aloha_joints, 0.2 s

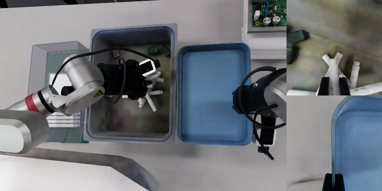R joints -10 -66 22 -119 117 -69 -57, 220 -271 154, -1 23 -97, -4 97 23, 2. L joints -33 30 -48 -91 -142 -51 -72, 291 30 63, 18 -43 -89, -92 -39 0, 12. Camera 134 -186 856, 13 26 -96, 7 -96 -26
[-0.581, 0.524, -0.838, -1.582, -2.471, -0.889, -1.256, 0.14, -0.170, -1.149, 0.378, -2.076, 2.049, -1.198, -0.999, 0.03]

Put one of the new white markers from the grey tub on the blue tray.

[-0.582, 0.558, -0.816, -1.721, -2.482, -0.991, -1.318, 0.07, -0.170, -1.149, 0.378, -2.076, 2.049, -1.198, -0.999, 0.00]
